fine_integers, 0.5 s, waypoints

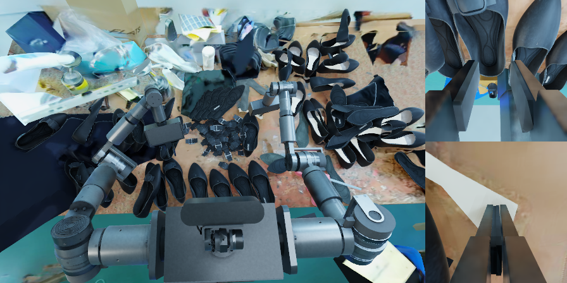R 629 -249 16, 12 2 -99, 21 -98 1, 0. L 375 197 158, -57 -13 -81, 23 -97 0, 22. Camera -9 10 1243, 37 0 -93, -4 -100 -2
62873,-24946,1554,-31127,-3348,-1840,0,37493,19678,15807,29062,3431,-9370,2154

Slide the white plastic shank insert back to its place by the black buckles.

62466,-25187,4716,-31119,-3312,-1710,0,37490,19672,15808,29063,3427,-9371,2168
